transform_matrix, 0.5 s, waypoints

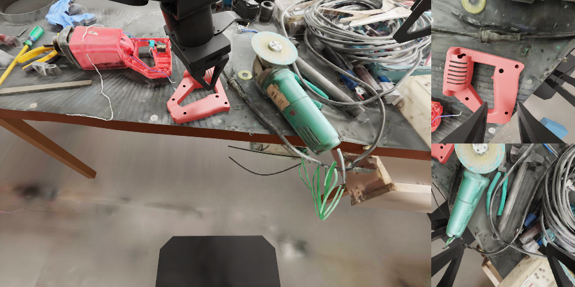R 513 -269 182, 23 27 -94, 76 -65 0, 99. L 505 40 76, 7 -13 -99, -87 -49 0, 35. Base. Camera 217 25 329, 50 -1 -87, -1 -100 1
right matrix: 0.605 0.763 0.227 0.513 0.715 -0.646 0.268 -0.269 0.351 -0.001 -0.936 0.182; gripper: 0.099
left matrix: 0.485 -0.871 0.072 0.505 -0.862 -0.490 -0.127 0.040 0.146 0.000 -0.989 0.076; gripper: 0.035
base: 0.000 0.000 0.000

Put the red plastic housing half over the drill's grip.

right matrix: 0.603 0.764 0.228 0.513 0.716 -0.645 0.268 -0.269 0.352 0.001 -0.936 0.182
left matrix: 0.484 -0.872 0.067 0.503 -0.864 -0.489 -0.123 0.040 0.140 0.002 -0.990 0.067
